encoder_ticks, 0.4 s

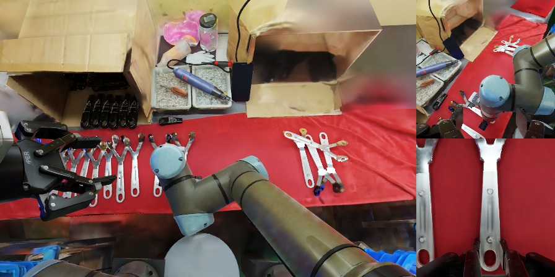R joints 118 -79 131 -142 -90 206, 307 95 18, 0 0 -100, 5 -100 0, 26. L joints 78 -135 117 -102 -116 219, 274 179 436, 33 -52 -78, -84 -54 1, 71. Camera 177 -1 788, 37 2 -93, 2 -100 -1
3392,1146,3541,427,1024,4391,26,2932,510,3378,893,729,4536,71

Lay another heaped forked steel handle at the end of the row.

3391,1146,3542,427,1024,4391,41,2932,510,3378,893,729,4536,70
